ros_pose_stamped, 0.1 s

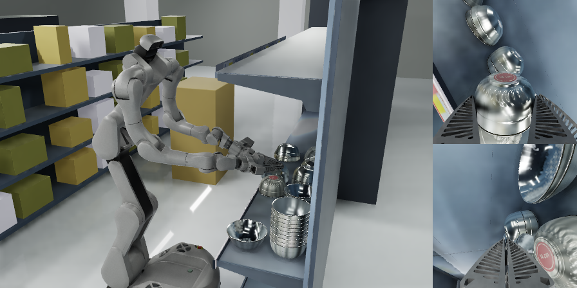R 642 108 136, 72 65 -23, -17 -15 -97, 2. L 583 156 85, 89 2 -46, 42 -44 79, 118. Base. Camera 945 -1666 898, -32 88 -34, 94 34 0
right_pose: {position: {x: 0.6419, y: 0.1079, z: 0.1360}, orientation: {x: -0.715, y: 0.319, z: -0.251, w: 0.570}}
right_gripper: {position: 0.0019}
left_pose: {position: {x: 0.5826, y: 0.1560, z: 0.0846}, orientation: {x: 0.722, y: 0.456, z: 0.446, w: 0.269}}
left_gripper: {position: 0.1177}
base: {forward: 0.0000, left: 0.0000, turn_left: 0.000}

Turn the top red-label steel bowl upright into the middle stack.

right_pose: {position: {x: 0.6424, y: 0.1145, z: 0.1382}, orientation: {x: -0.713, y: 0.318, z: -0.252, w: 0.571}}
right_gripper: {position: 0.0028}
left_pose: {position: {x: 0.5799, y: 0.1624, z: 0.0869}, orientation: {x: 0.701, y: 0.497, z: 0.427, w: 0.281}}
left_gripper: {position: 0.0960}
base: {forward: 0.0000, left: -0.0001, turn_left: 0.000}
